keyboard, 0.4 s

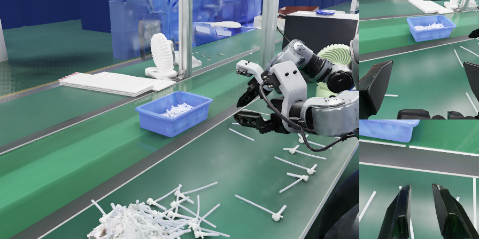R 179 364 986, -56 76 33, 49 -1 87, 23. L 147 257 651, -50 26 83, 85 -4 53, 82. Camera 420, 0 39 92, 100 0 0

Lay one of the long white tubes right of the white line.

R> a7 f3 s10 k2 q6 l5
